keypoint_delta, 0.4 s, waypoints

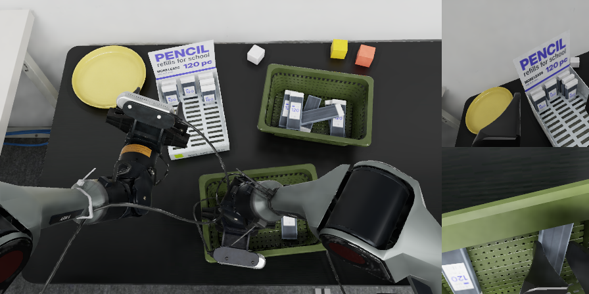R 2 830 202, -4 100 8, -99 -5 14, 31. L -140 639 387, 11 32 94, 92 32 -22, 74. Camera 847, -3 91 42, 100 4 0

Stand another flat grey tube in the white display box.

R503388501481501495504499500 L454464440564485462605429509
